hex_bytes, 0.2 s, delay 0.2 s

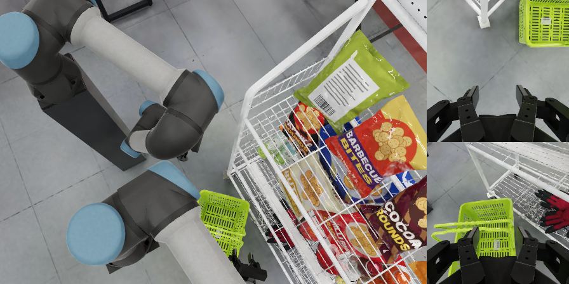R 111 1286 -60, 1 75 66, 94 21 -25, 53. L -114 1355 365, 8 99 -15, -25 -13 -96, 53. Camera 1726, 0 96 29, 100 0 0

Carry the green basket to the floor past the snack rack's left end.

64C8BA91D80080080060699590C97F800800800606
